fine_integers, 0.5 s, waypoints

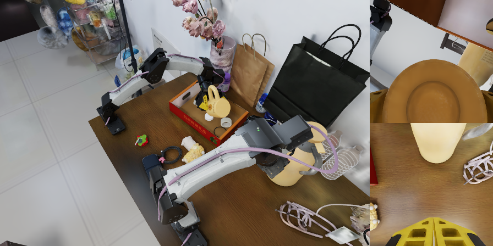R 275 -359 308, 45 1 -89, -3 -100 -3, 0. L 392 -12 134, -37 -92 -15, 88 -29 -39, 82. Camera -99 -452 909, 35 47 -81, 80 -59 0
27505,-35939,30772,-30382,545,-7183,0,39195,-1156,13441,14403,14776,-16402,8236

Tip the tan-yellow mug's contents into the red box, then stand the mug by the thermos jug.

27524,-35944,30782,-30381,544,-7197,59,37885,-4130,13123,18153,12089,-12573,6770
